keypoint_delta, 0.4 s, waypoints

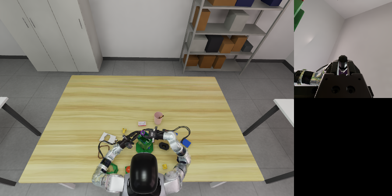R 2 805 402, -90 34 29, -10 47 -88, 29. L -42 848 423, 77 -42 48, -61 -71 35, 15. Camera 1116, 2 76 65, 100 -3 0

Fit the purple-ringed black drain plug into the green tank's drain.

R492502495503517485508490536 L500500500509511495491489505
